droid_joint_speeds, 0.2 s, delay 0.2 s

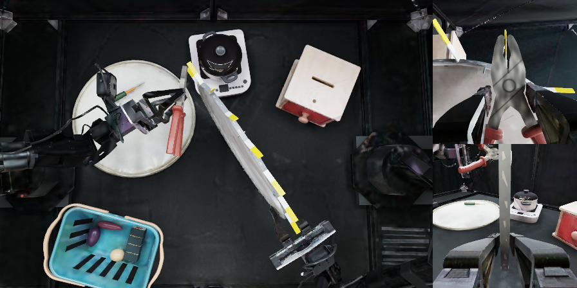R joints 51 20 32 111 -95 -35, -85 -139 149, 84 52 -15, 53 -85 2, 10. L joints 10 -10 55 -28 -50 -68, 147 73 254, 53 -85 2, -2 1 100, 33. Camera -2 8 857, 9 -2 -100, -1 -100 1

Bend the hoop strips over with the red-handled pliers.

[0.00, 0.00, 0.00, 0.00, 0.00, 0.00, 1.00, 0.07, 0.06, -0.05, 0.10, 0.02, -0.06, 1.00]
